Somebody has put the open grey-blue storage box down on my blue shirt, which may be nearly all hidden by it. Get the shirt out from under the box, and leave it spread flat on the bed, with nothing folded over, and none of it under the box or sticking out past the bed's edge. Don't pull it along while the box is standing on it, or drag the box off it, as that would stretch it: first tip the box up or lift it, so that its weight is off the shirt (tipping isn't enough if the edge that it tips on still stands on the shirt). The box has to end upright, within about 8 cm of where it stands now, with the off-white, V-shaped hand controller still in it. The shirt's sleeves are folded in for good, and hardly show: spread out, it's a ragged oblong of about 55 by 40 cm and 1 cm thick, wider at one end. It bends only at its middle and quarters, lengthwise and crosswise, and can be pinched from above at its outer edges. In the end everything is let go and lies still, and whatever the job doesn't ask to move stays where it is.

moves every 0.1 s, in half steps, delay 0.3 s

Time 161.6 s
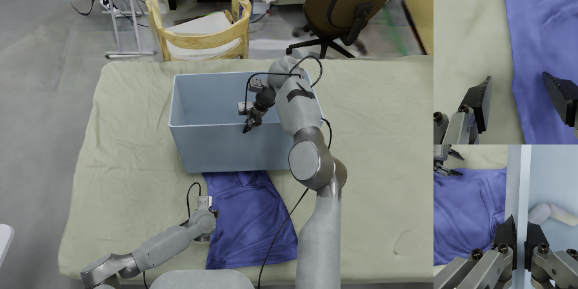C562 R523751399467594489493509599008e560667320 L485835344500593537600501497049e408753267

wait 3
L500506500
L500512500
L500510500
L502510500e494490517
L504512500e494488521
L498510502
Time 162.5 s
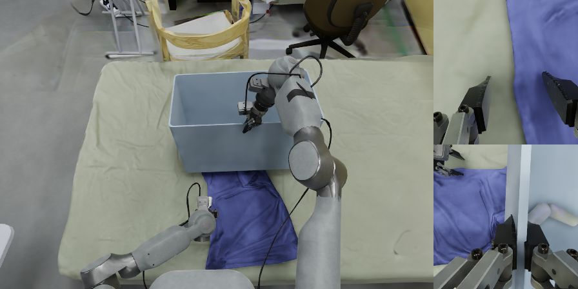C562 R523751399467594489493509599008e560667320 L484837344500593537600501497049e408753268

L498512502
L498514500
L500500500
L500500500
hold
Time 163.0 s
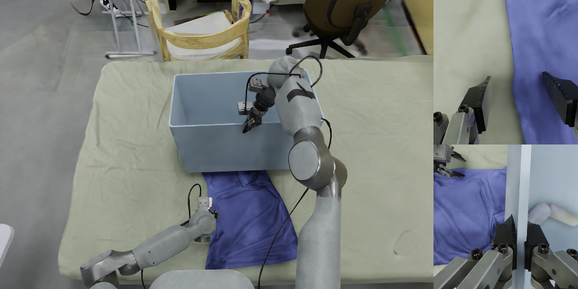C562 R523751399467594489493509599008e560667320 L485839344501593537600500497049e408752270

hold
L500500500500500500460
L500500500500500500460
L496502500500500500461
L498504498500500500479
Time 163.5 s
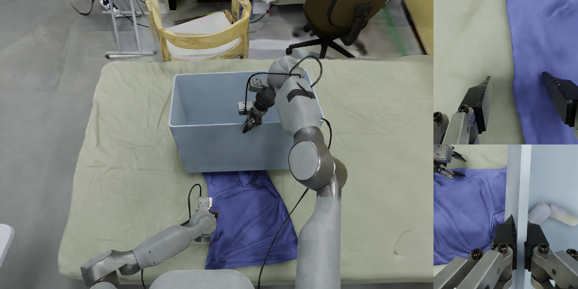C562 R523751399467594489493509599008e560667320 L485839345501593537600500497044e408752270

L503502496500500500491
L502500496500500500491
L502500498500500500491
hold
hold
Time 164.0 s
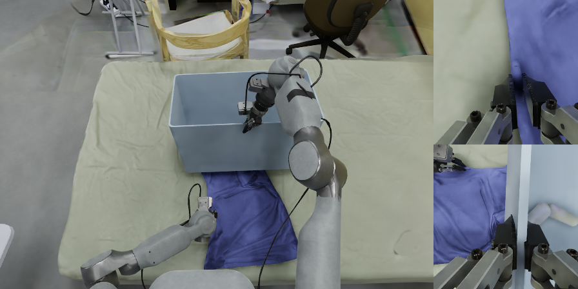C562 R523751399467594489493509599008e560667320 L484839345500593537600501497010e408752270

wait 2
L488490501
L474482503
L447480508500502500491
L429480513
L425482515502502500491e436458502
L431486514502504500491e438454505
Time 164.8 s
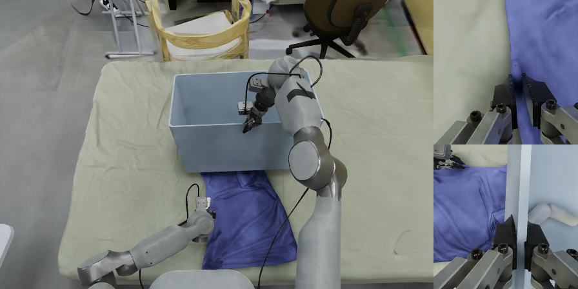C562 R523751399467594489493509599008e560667320 L482838344501593537600500496010e404750269

L427492515502506502491
L423496513500506502491
L443496511
L443494513502502500491
L437494514502504500491e456456499
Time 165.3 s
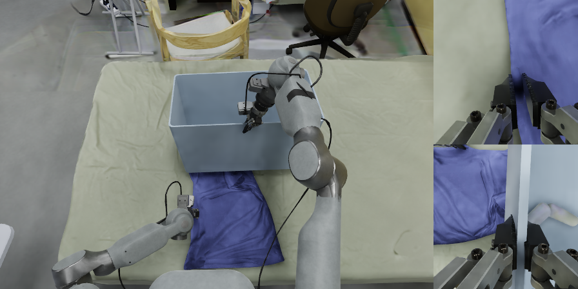C562 R523751399467594489493509599008e560667320 L464836346503593536600500493010e390741268

L415494516502504502491e449446498
L441494515
L441496513500504502491
L435498512
L413498517502504502491
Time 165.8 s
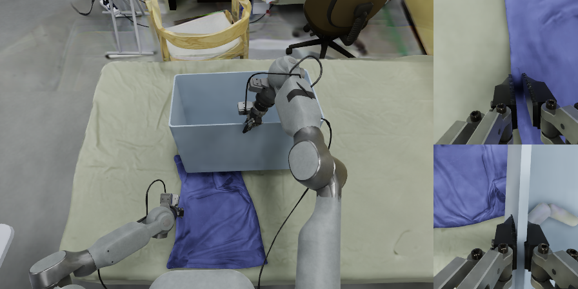C562 R523751399467594489493509599008e560667320 L449835347504593537599500489009e380732266

L437498512e474462499
L439498509e476462503
L435496512500502502491
L413496517
L437496514
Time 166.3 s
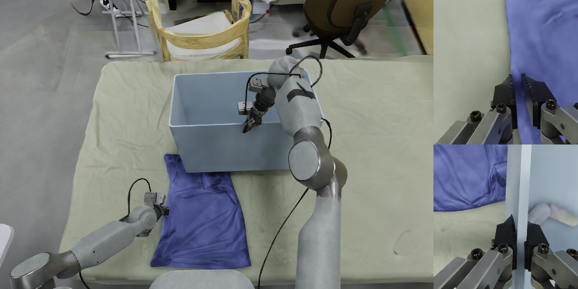C562 R523751399467594489493509599008e560667320 L435836349507593536599499485009e372723263

L439496513
L435496512
L411498513
L433498512
L439498511
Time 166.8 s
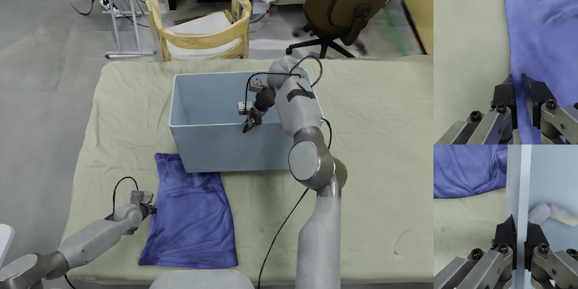C562 R523751399467594489493509599008e560667320 L421835350507593536599499484009e368717262

L435496512e488472499
L413496515e486468498
L433494514
L437496514
L433496512
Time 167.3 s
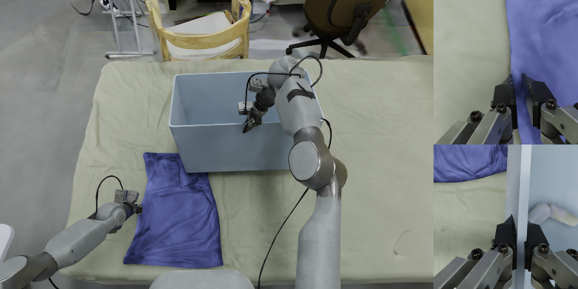C562 R523751399467594489493509599008e560667320 L406836352507593536599499484009e365712260

L411496513
L433494512
R501502490 L437496514
R502506480 L433496514
R505506471 L411496515
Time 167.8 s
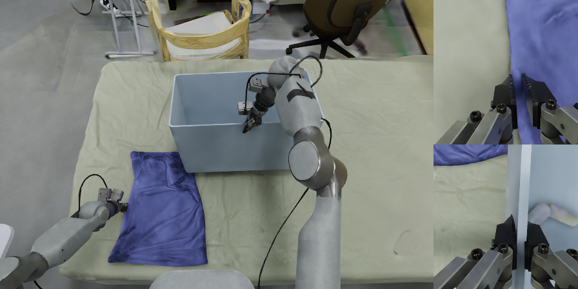C562 R523751399467594489493509599009e561666320 L390836353506593536599500484009e363708258

R505506477 L431494510
R504510467e542480485 L435498512
R505512457e556472479 L433502512
R503512445 L413504515
R495506456 L433500510
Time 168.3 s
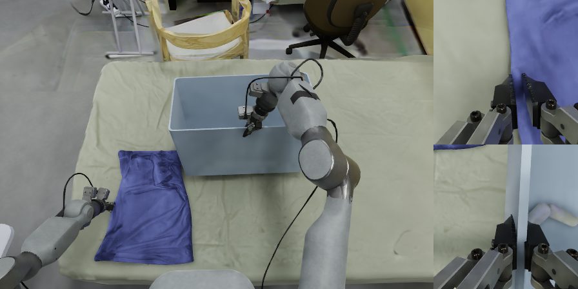C562 R523752395467594489493509599009e566661317 L376836355506593536599500484009e363707258

R495518462 L445506511
R502532466502500500493 L449514512
R507542457506500499492 L457510509
R506544449510498501492 L470502504
R504542447510498501493 L488500499
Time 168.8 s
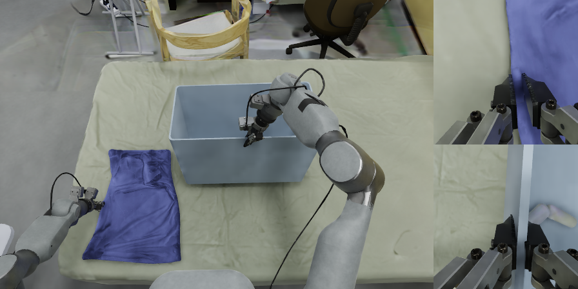C562 R523756386466594490493508599009e577655313 L362838356507593536599499484009e364708260

R502538449508498501493 L494500499
R501528460506498499493 L494500499
R502526466504500500514 L496500498
R501522472504500500505e529508486 L496500500
R503522473e525512489
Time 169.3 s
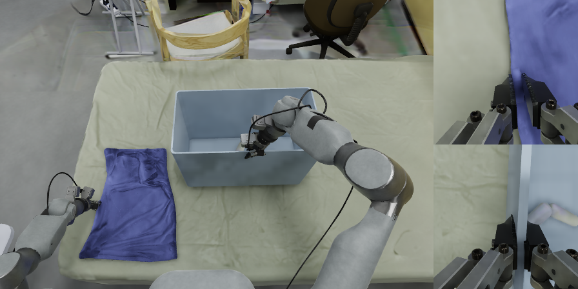C562 R524764377466594500493498600008e587652307 L358839357506593537599500485009e365709261

R503526473500498500500
R503526477
R503526477502500500507
R503526477502500500507 Le499492508
R507526475500500498505 Le499492508
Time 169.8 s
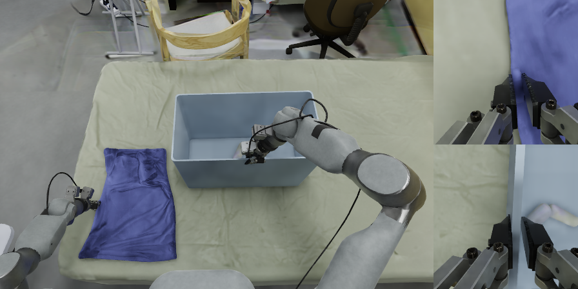C562 R524766373466594504493493600013e592652304 L358839357505593537599500485009e365709261

R508520481
R508520481
R508522481
R508522481
R508522481
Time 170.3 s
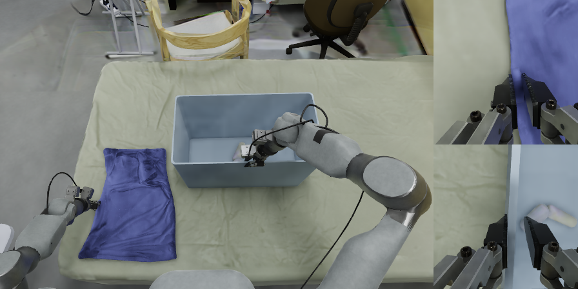C562 R524767372465593508493489599020e595652302 L358839357505593537599501485009e365708262

R508522481
R504516485
R503510492
R502506496
R502504496
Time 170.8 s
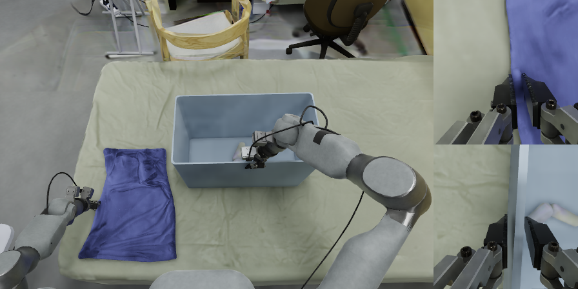C562 R524769371466594506493491599020e595652302 L358839357505593537599501485009e365708262

R500502498
hold
hold
hold
R502494500500500500517 L500496500500502500522
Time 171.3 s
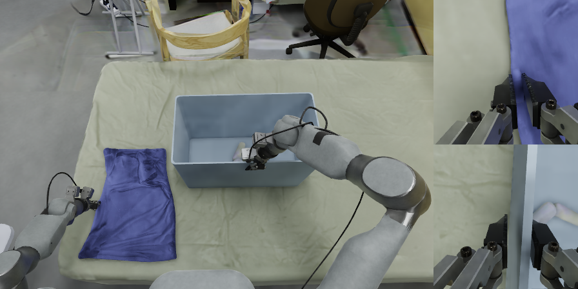C562 R525770370466594506493492599020e595653302 L358839357505593537599500485009e364708262

R504488500500500500517 L500494500500502500522
R510468501500500500524 L502474500500502500530
R516452500500500500515 L508456497500502498518
R526424495502500502529 L505424493502500500527
R535406486502500502522 L503402490502500500520
R537400471502500500523 L510392483502502498528
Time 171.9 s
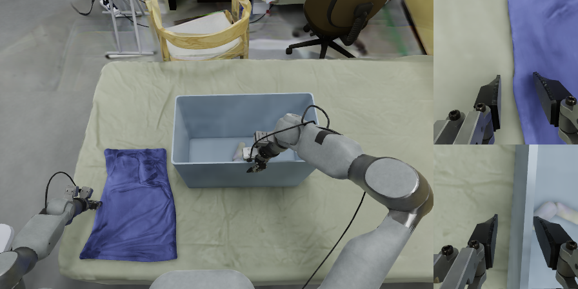C562 R526767369466594505493492599043e596651300 L358836356506593536599500484035e363705260

R534402462502500500512e554476431 L514392480502502500518
R523424461502498500511e547490442 L514414480502500500518
R511440473502500504506 L515434488502500498511
R502468484 L511466495502502498507
R500486496 L504484503
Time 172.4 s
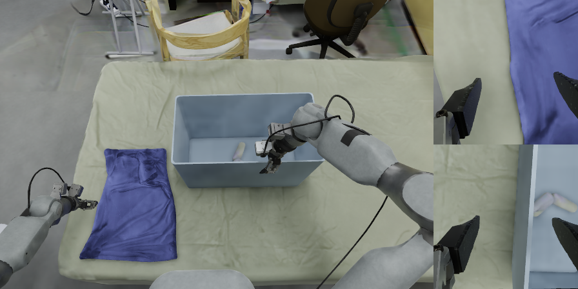C562 R536744362466594505493492599077e606643288 L357812350505593536599501485073e357692249

R498498498 L504496503
L502498504
L500498504
hold
hold
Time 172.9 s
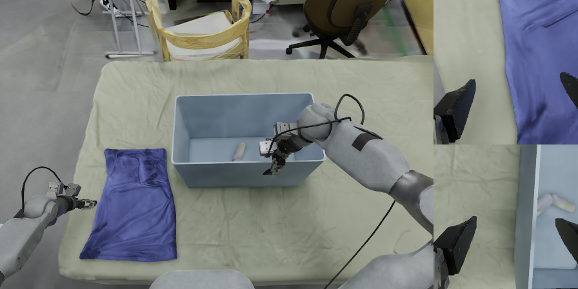C562 R536740360465594506493491599080e609642283 L359808349506593536599500484080e356688245

hold
hold
hold
hold
hold
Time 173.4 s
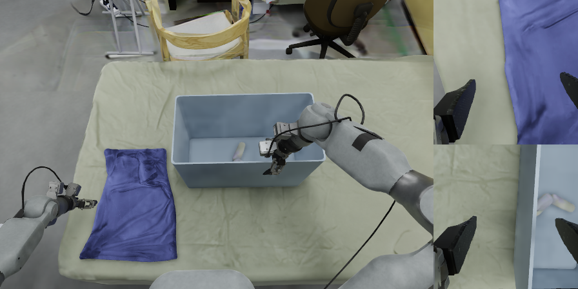C562 R536740360465594506493491599080e609642283 L359808350506593537599500484080e356688245

hold
hold
hold
hold
hold
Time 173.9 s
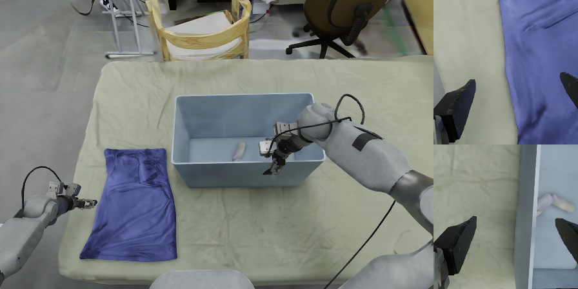C562 R536740360465594506493491599080e609642283 L359808350506593537599500484080e356688245

done
